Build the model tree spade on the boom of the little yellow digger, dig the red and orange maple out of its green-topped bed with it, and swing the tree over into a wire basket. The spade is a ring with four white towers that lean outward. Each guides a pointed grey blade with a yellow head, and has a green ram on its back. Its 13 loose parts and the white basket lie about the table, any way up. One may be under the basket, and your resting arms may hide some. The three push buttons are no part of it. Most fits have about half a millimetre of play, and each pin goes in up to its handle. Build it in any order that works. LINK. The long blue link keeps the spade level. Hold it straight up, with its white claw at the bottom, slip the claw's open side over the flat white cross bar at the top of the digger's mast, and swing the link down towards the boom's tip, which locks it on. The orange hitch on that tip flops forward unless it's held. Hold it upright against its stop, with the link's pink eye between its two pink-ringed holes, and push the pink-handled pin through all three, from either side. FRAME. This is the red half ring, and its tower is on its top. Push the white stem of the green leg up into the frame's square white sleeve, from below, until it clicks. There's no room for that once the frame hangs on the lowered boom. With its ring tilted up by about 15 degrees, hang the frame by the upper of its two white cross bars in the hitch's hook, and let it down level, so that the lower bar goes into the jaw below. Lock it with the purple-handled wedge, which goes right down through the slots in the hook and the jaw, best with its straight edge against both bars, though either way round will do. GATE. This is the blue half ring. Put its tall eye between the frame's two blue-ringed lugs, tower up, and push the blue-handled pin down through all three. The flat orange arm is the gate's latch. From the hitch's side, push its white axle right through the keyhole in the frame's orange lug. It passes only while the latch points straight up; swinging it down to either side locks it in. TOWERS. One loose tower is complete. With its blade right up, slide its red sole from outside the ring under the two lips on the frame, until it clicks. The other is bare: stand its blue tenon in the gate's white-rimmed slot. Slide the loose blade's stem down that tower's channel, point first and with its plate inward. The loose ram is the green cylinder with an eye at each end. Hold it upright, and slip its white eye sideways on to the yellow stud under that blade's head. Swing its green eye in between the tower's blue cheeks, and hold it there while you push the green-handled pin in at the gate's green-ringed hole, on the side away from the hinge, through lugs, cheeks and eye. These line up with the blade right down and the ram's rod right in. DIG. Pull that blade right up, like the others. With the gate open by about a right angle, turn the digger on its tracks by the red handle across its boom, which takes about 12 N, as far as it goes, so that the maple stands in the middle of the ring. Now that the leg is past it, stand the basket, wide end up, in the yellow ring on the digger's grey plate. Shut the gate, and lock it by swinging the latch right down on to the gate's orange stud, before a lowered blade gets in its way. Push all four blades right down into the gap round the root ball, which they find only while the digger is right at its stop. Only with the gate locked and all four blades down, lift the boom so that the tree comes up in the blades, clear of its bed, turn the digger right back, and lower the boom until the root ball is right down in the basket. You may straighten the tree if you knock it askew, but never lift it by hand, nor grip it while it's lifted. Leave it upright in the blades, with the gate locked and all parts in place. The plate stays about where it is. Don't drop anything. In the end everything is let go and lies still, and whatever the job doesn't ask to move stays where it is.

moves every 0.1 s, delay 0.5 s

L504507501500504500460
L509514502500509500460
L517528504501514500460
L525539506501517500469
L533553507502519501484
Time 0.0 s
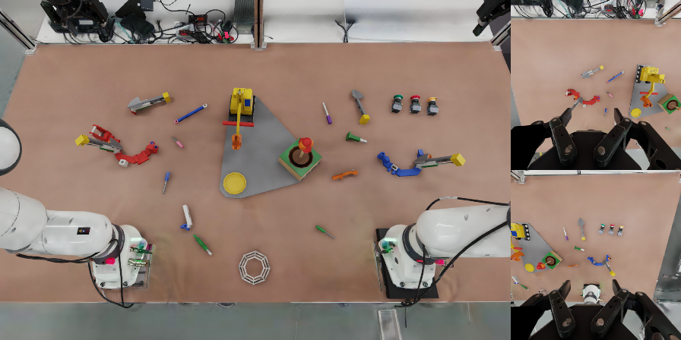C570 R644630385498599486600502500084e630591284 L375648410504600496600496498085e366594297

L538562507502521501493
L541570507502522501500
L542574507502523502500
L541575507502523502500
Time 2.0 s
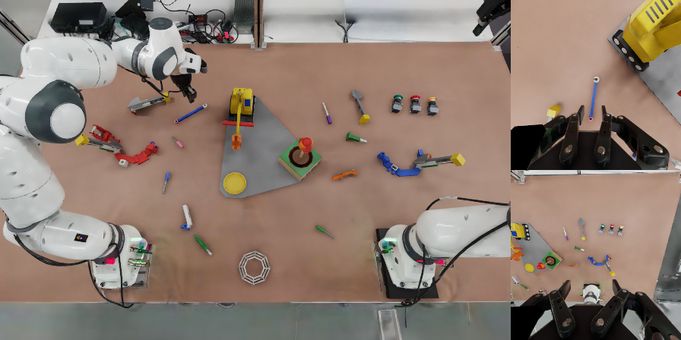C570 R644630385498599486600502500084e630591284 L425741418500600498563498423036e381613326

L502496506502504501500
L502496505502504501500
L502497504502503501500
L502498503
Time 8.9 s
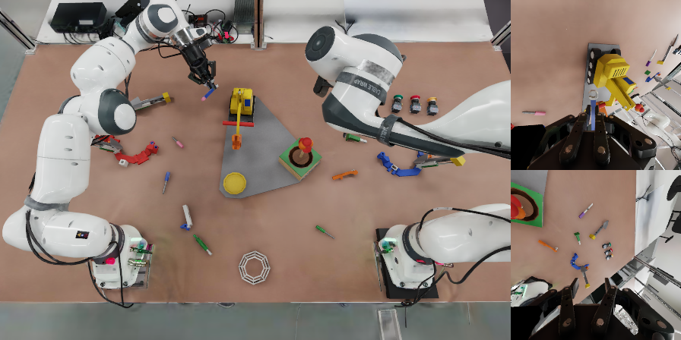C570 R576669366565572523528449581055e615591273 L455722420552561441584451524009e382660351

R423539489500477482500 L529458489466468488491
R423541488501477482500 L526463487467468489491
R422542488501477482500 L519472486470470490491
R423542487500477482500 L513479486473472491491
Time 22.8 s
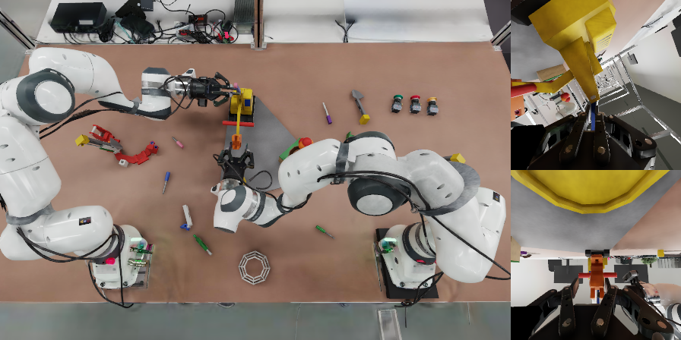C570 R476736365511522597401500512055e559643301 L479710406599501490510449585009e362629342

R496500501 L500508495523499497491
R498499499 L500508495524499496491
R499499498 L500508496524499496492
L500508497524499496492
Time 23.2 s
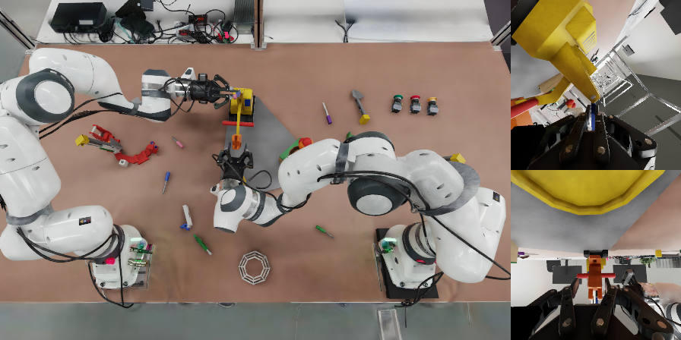C570 R475737366509522597400499510055e559644301 L479712405599501490508429570009e362629342

L500508497524499496492
L500508498524500496491
R502499501 L500508498524500496492
L500508499524500495492
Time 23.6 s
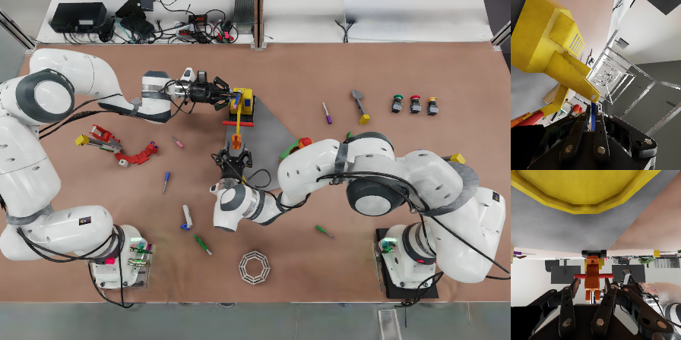C570 R474737366508522597400500509055e559644301 L479713404599502490507414551009e362629342

L500508499524500495492
L500508500524500495492
L500507500521500496492
L500506500517500496491
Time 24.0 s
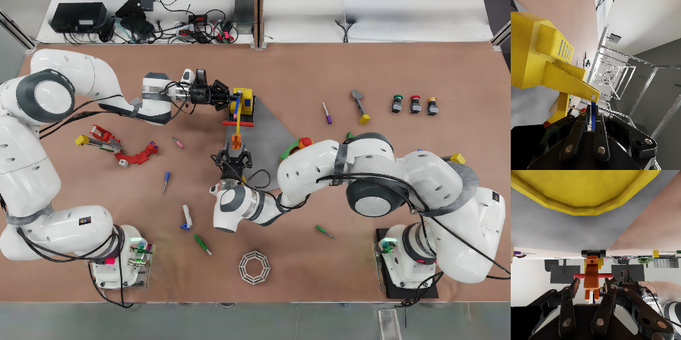C570 R474737366508522597400500508055e559644301 L479715403600502490505405532009e362630342

L500504500511501497491
L500503500507501497492
L500502500504501497492
L500502500503501497491
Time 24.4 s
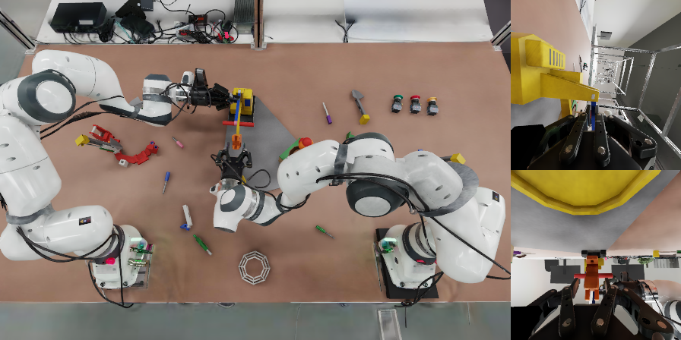C570 R474737366508522597400500508055e559644301 L479717402600502491503400506009e362630343

L500502500503501497491
L500502500502501497491
L500501500502501497491
L500501500502501497491
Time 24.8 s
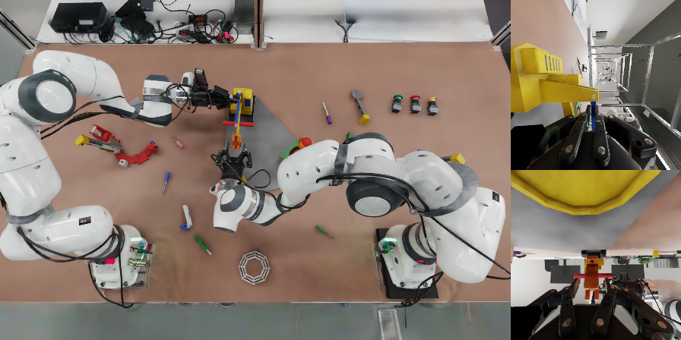C570 R474737366508522597400500508055e559644301 L479718402600502491502400499009e362631343

R501499500499501500460 L500501500502501497491
R501499500499501500460 L500501500502501497491
R501500500499501500460 L500501500502501497491
R501500500499501500460 L500501500502501497491
R500500500499500500469 L500501500502501497491
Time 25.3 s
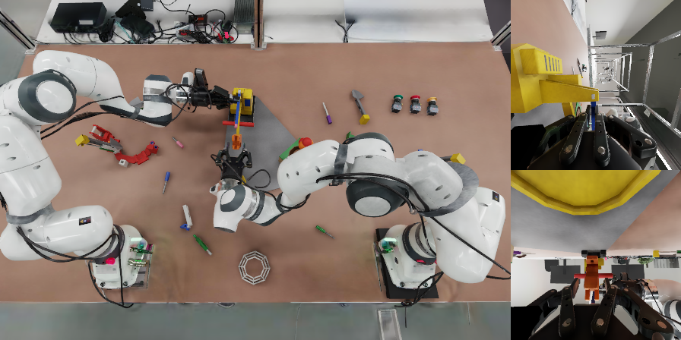C570 R474737366508522597400500508055e559644301 L479718402600502491502400498009e362631343

R500500500499500500469 L500501500502501497491
R500500500499500500469 L500501500502501497491
L500501500501501497491
L500501500501501497491
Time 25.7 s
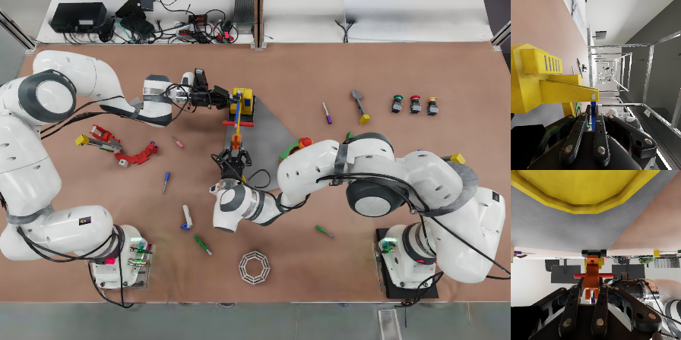C570 R474737366509522597400500509031e559644301 L479718402600502491502400498009e362631343

L500501500501501497491
L500501500501501497491
R500499501495500501490 L500501500501501497491
R500498502491500501490 L500501500501501497491
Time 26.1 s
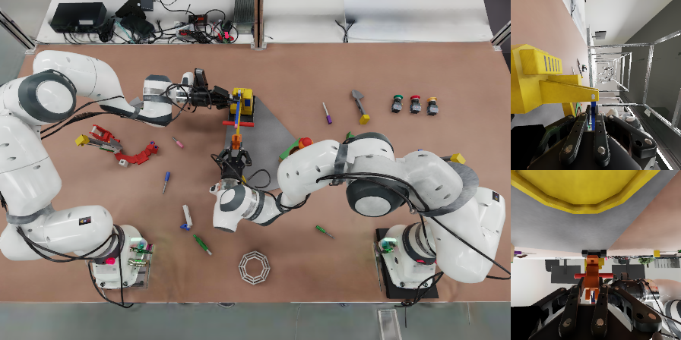C570 R474737366509522597400500509031e559644301 L479718402600502491502400497009e362631343

R501496504486500501490 L500501500501501497491
R501496505482499502490 L500501500501501497491
R501495506481498502490 L500501500501501497491
R501495507480498503490 L500501500501501497491
R501496507481498503490 L500501500501501497491
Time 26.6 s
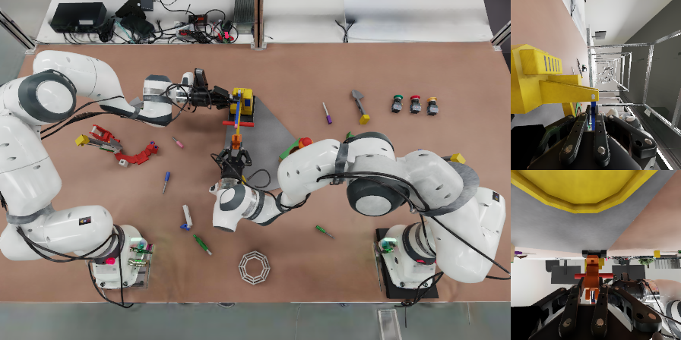C570 R474736366510525596400500510031e560643302 L479718402600502491502400497009e362631343

R501497508481498503490 L500501500501501497491
R501497508482498503490 L500501500501501497491
R501498509482498503490 L500501500501501497491
R501499508484498503490 L500501500501501497491
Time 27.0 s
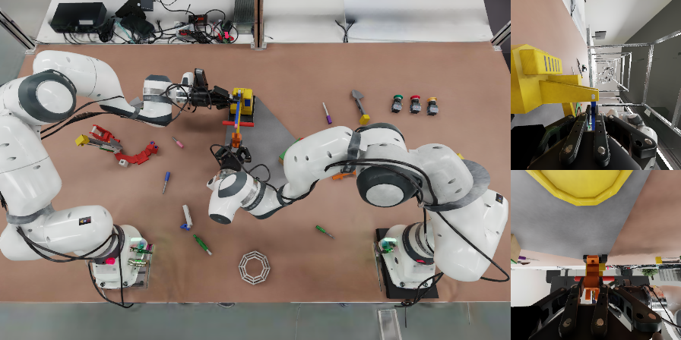C570 R474735368511543590401501511031e565637306 L479718402600502491502400497009e362631343

R501499508487498503490 L500501500501501497491
R501501506492498502490 L500501500501501497491
R500502504497499501490 L500501500501501497491
R500502503 L500501500501501497491
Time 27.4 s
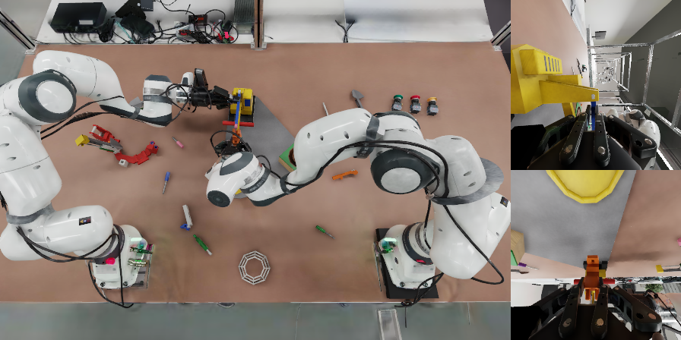C570 R474733370509561578401501511031e571632310 L479718402600502491502400497009e362631343

R500503503
R500503503
R500503503
R500503503
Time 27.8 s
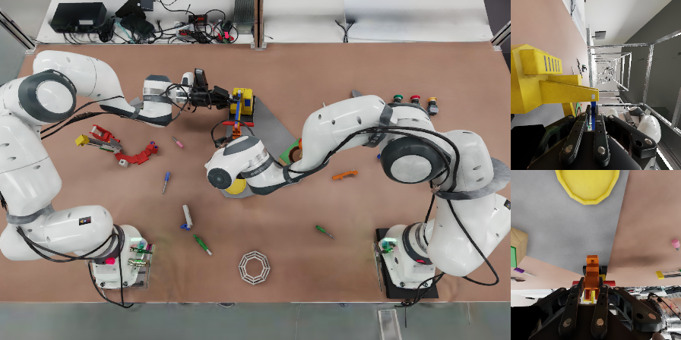C570 R474732371507571570400501510031e575630314 L479718402600502491502400497009e362631343

R500503503
R500502502
R500502502 L500502500502501497491
R500502502 L500502500503501497491
R500502502 L500502500505501497491
R500502502 L500503500505501497491
R500502502 L500503500506501497491
R500502502 L500503500506501497491
R500502502 L500503500506501497491
R500502502 L500503500506501498491
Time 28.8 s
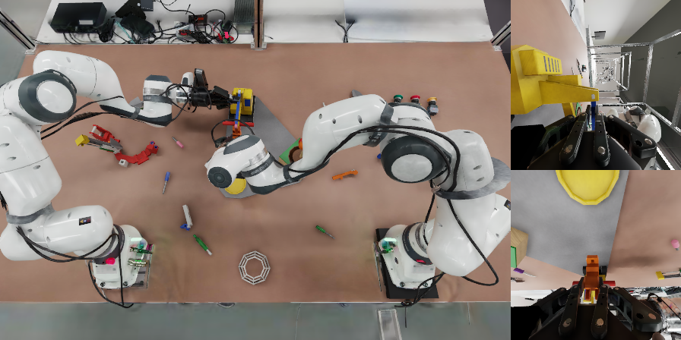C570 R474732371507571570400501510031e575630314 L479718402600502491502400496009e362631343

R500502502 L500503500506501498491
R500502502 L500503500506501498491
R500502502 L500502500504501498491
R500502502 L500502500503501498491
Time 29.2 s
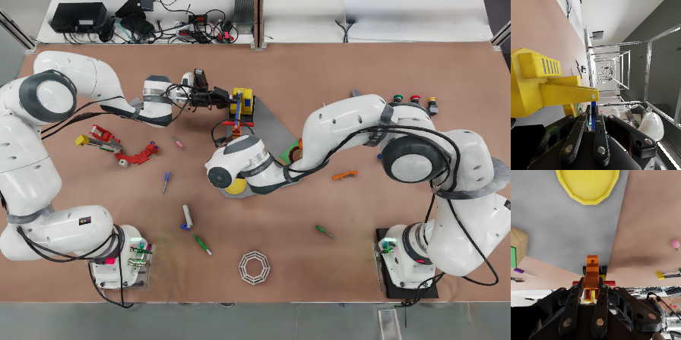C570 R474732371507571570400501510031e575630314 L479718402600502491501400491009e362631343

R500502502 L500502500502501498491
R500502503 L500502500502501498491
R500502502 L500501500502501498491
R500502502 L500501500502501498491
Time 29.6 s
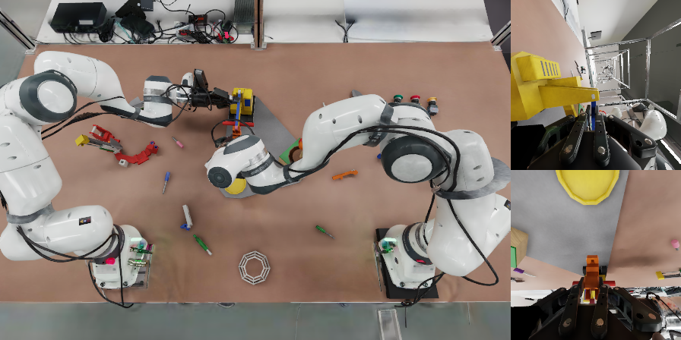C570 R474732371507571570400501510031e575630314 L479719402600502492501401487009e362632343

R500502502 L500501500
R500502502 L500501500
R500502502 L500502500503501498491
R500502502 L500502500504501498491
R500502503 L500503500505501497491
R500502502 L500503500506501497491
R500502502 L500503500506501497491
R500502502 L500503500506501498491
R500502502 L500503500506501498491
R500502502 L500503500506501498491
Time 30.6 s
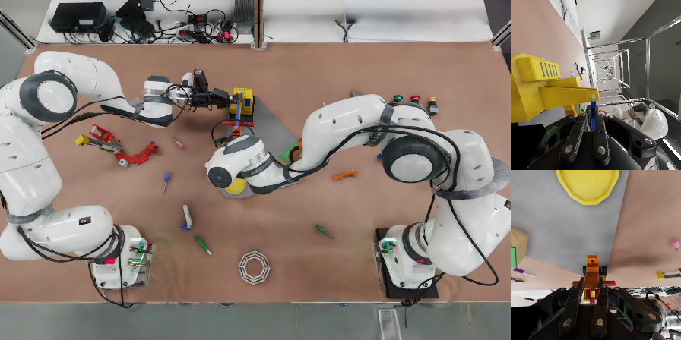C570 R474732371507571570400501510031e575630314 L479719402600502492500401485009e362632343

R500502503 L500502500505501498491
R500502502 L500502500504501498491
R500502502 L500502500503501498491
R500502502 L500502500502501498491
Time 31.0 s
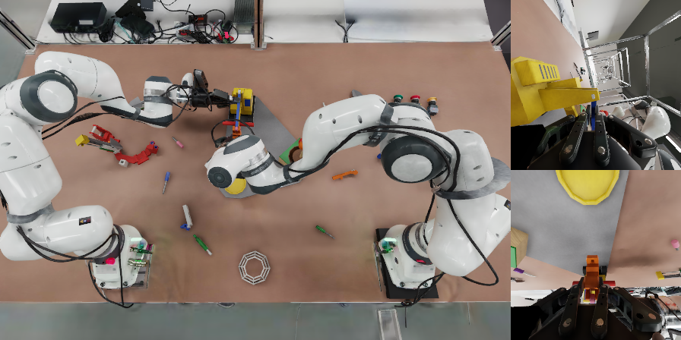C570 R474732371507571570400501510031e575630314 L479719403600502492500402480009e362632343

R500502502
R500502502
R500502502
R500502502
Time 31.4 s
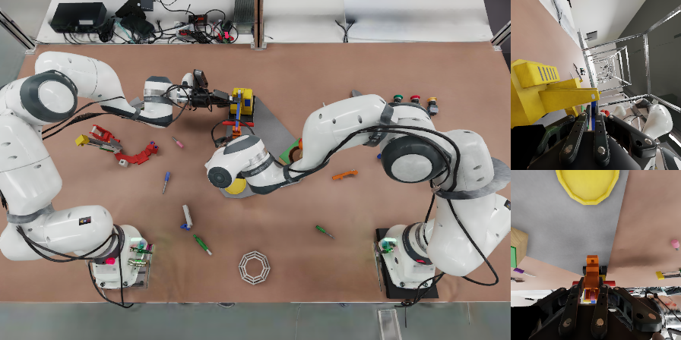C570 R474732371507571570400501510031e575630314 L479720403600502492500403477009e362632344

R500502502 L500502499501500499491
R500502502 L500502499500500500491
R500502502
R500502502
R500502502 L500502499500500500514
R500502502 L500502499500500500513
R500502502 L500501499500500500513
R500502502 L500499502
R500502503 L500494507
R500502502 L500493509
